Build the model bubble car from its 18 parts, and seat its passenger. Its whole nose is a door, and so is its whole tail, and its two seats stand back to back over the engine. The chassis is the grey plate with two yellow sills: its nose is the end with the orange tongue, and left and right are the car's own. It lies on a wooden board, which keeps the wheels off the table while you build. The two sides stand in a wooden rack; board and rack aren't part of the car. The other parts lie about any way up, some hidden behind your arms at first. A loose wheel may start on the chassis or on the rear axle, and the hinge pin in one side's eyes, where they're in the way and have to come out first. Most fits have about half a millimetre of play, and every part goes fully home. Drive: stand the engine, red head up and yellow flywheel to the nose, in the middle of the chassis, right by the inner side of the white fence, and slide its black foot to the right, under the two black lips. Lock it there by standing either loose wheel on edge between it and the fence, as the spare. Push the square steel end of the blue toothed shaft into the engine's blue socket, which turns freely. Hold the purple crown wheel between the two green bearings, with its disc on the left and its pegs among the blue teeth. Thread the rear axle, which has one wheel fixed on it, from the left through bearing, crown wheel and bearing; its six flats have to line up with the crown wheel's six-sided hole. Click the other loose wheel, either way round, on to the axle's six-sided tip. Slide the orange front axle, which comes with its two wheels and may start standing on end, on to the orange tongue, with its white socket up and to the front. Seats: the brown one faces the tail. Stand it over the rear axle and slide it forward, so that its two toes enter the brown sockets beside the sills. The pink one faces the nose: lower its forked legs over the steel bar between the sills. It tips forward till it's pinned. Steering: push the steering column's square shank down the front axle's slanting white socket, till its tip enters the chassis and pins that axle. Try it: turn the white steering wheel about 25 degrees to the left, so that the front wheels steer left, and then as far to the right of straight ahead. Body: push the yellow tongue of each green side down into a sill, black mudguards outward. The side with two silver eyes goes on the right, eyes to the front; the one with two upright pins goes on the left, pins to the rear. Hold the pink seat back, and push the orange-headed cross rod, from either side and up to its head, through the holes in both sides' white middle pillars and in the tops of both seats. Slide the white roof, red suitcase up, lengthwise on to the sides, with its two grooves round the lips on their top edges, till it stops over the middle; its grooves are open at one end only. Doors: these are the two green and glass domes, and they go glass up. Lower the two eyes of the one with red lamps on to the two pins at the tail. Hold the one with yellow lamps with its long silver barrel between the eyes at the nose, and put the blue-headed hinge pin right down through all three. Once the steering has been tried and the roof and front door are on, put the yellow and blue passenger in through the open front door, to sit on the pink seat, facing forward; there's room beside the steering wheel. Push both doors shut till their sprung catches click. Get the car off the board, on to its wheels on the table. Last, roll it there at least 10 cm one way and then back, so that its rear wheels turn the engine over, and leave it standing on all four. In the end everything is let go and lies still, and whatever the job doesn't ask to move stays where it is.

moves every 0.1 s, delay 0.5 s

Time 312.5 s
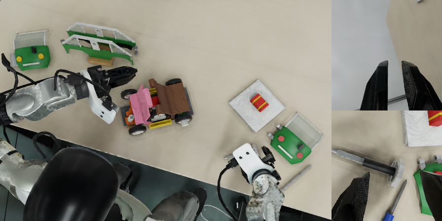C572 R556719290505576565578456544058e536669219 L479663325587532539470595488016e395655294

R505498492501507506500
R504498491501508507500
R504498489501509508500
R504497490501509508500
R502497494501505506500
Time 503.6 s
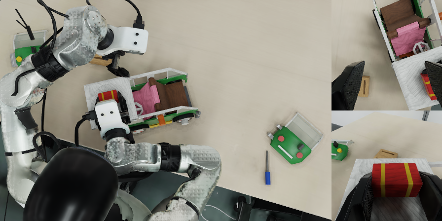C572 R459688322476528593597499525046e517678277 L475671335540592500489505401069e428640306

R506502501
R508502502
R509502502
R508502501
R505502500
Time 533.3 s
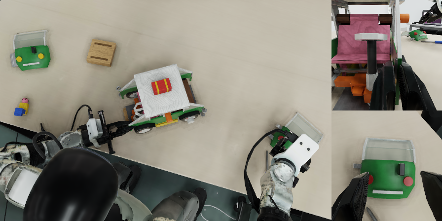C572 R583709293556561556573496432059e539661229 L474711308596489527527500404006e396694279

R505494492500503500500
R504495494500503500500
R505494497e499504496
R506492500e500505497
R507491500501501497500
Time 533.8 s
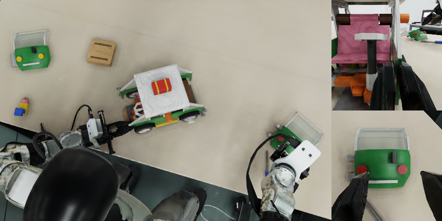C572 R582711289555565552570499428059e539661227 L474711308596489527527500404006e396694279

R508489499501501496500
R508492498500501497500
R506494499
R504496500
hold
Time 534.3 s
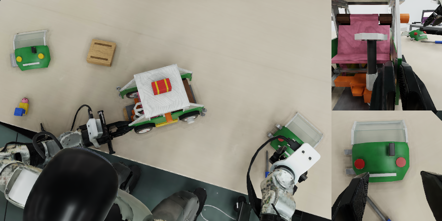C572 R581712288554568550568501427059e539662226 L474711308596489527527500404006e396694279

hold
hold
hold
R502503504500499500468
R504506508500498499468
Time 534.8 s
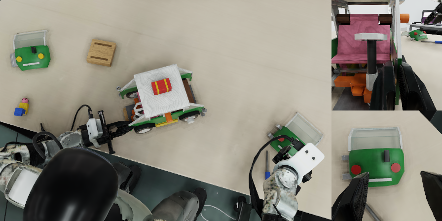C572 R583710287556566550567499426059e539661226 L474711308596489527527500404006e396694279

R508513510499497500474
R509517508498498500490
R508515504497499500500e501519510
R507514501497499500500e500516508
R506510503
R506506504
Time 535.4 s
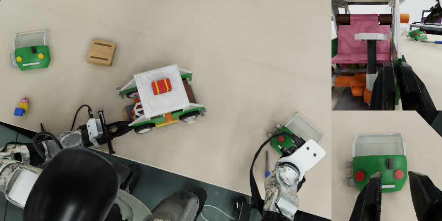C572 R584709290556565552569500427027e539664228 L474711308596489527527500404006e396694279

R503506503
R501508502
R501508504
R502509505
R502509504
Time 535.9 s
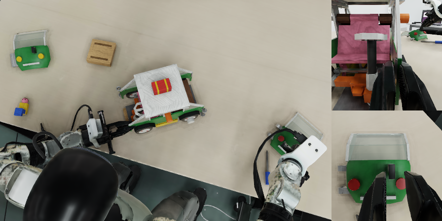C572 R588714293555565552570499428021e540670233 L474711308596489527527500404006e396694279

R501507502499500501479
R499505501499499500479
R498504501499499500493
R497504500499499500493
R497505500499499501493
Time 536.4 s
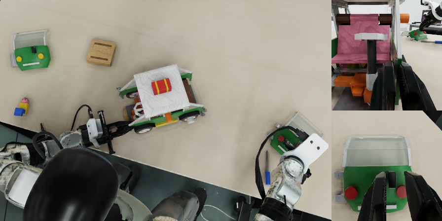C572 R590716295555565552569499428021e539672235 L474711308596489527527500404006e396694279

R497504500
R497504500
R497504500
R497504500
R498504500
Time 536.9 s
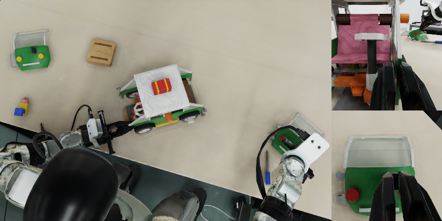C572 R590716295555565553570499428008e539673236 L474711308596489527527500404006e396694279

R498503500
R498503499
R498503499
R499502500
R499502500
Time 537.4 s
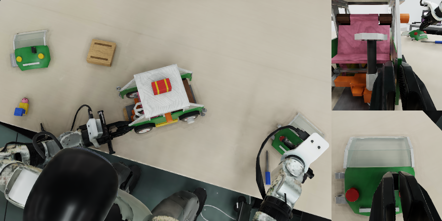C572 R590716295555565553570499428008e539673236 L474711308596489527527500404006e396694279

R499502499
R499502500
R499502500
R499502500
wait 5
R499494500
R499487500
R499481500
R502475501
R504477502502501498493
R506480504504502497493
R507481506505502496493
R508481506505502496493
R508481506505501496493
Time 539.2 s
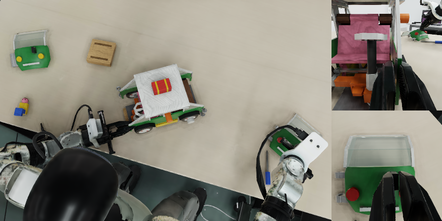C572 R588716294552568551571498430008e540671236 L474711308596489527527500404006e396694279

R508481506506501496493
R507485504505501497493
R505490503503501498493
R502495501
R501498500
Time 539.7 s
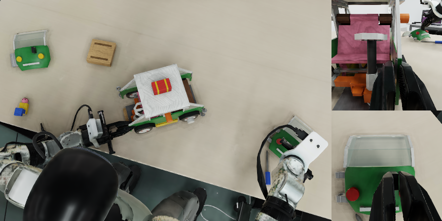C572 R588715294552570549571497429008e540670236 L474711308596489527527500404006e396694279

hold
hold
R493500499500493500493
R485500499500485500493
R477497502501479500493
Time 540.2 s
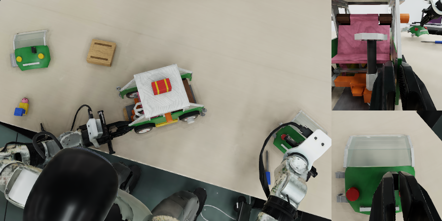C572 R590711295554566552570498429008e540669236 L474711308596489527527500404006e396694279

R473494505501478501493
R472492505501478500493
R471492504501478501493
R470492503501478501493
R471490503502478501493
R471491503502478500493
